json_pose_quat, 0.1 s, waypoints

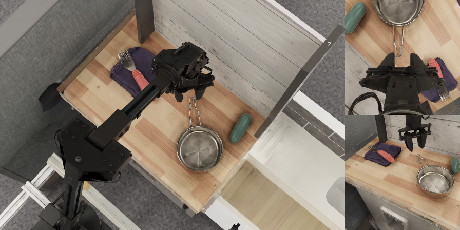R 350 13 64, -11 -10 -99, -78 63 3, 27. Camera 100 -168 1037, 19 17 -97, 66 -75 0
{"arm": {"position": [0.350, 0.013, 0.064], "rotation": [0.072, 0.430, -0.900, 0.019], "gripper": 0.027}}

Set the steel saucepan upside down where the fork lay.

{"arm": {"position": [0.353, 0.012, 0.063], "rotation": [0.066, 0.423, -0.904, 0.021], "gripper": 0.026}}
